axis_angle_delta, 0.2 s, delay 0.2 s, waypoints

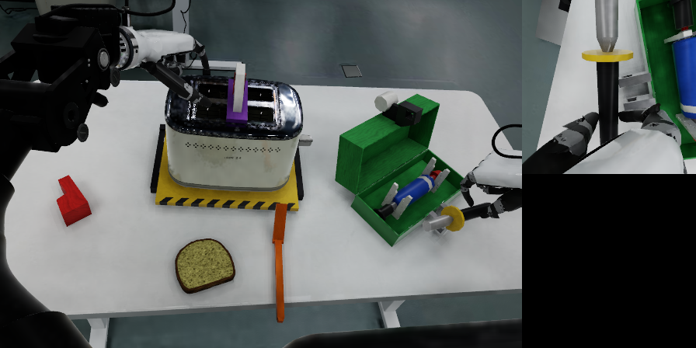R 383 -307 100, -15 10 -98, 94 31 -11, 18, tips 19 132 183, 23 171 204, 3 129 154, -17 138 147, -37 148 142. L 548 183 222, -4 -61 -79, 100 -6 -1, 81, tips -39 82 194, -41 193 202, -4 124 152, 14 136 145, 32 148 139. Camera -3 196 690, 62 -16 -77, -11 -99 12

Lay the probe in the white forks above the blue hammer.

right position: 6.5 1.0 2.0; rotation: 0.10 -0.79 0.61 12.5; gripper: 0.0; thumb: 0.0 0.0 0.0
left position: -1.7 5.8 -1.9; rotation: 0.11 0.01 0.99 9.5; gripper: 6.8; thumb: 0.3 0.4 0.1; index: 0.3 -0.5 0.2
